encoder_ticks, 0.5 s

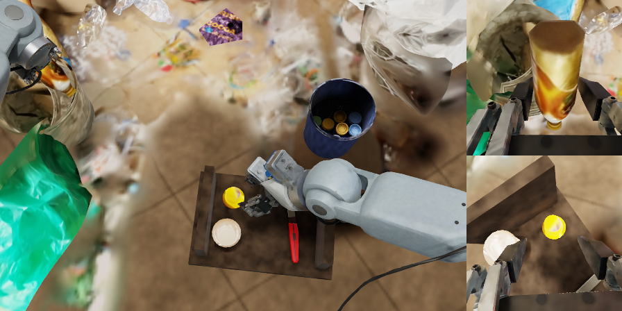R joints -15 58 -64 91 65 -36 6, 384 47 129, 16 46 -87, 86 -50 -11, 65. L joints 7 -35 36 -66 -138 19 -62, 590 507 250, 27 22 -94, 81 -58 10, 51. Camera 108 58 1192, 32 3 -95, 9 -100 0
1882,2710,1324,3083,2784,1636,2120,65,2130,1653,2457,1301,479,2259,1347,51

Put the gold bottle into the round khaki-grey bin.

1898,2732,1279,3041,2807,1672,2130,64,2139,1640,2428,1342,503,2279,1361,10
